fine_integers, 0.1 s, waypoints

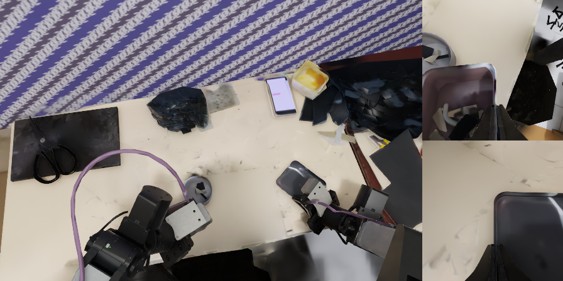R 264 -209 18, 55 61 -57, 75 -66 1, 2. L 167 69 128, 20 -54 -82, -85 -51 12, 1. Camera 62 27 875, 40 -1 -92, -1 -100 0
26359,-20929,1839,-22718,-10287,-11912,176,16720,6851,12814,23468,-12804,6363,145

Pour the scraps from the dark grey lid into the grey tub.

26359,-20941,1827,-22669,-10306,-12107,0,16677,6844,12797,23452,-12846,6381,0
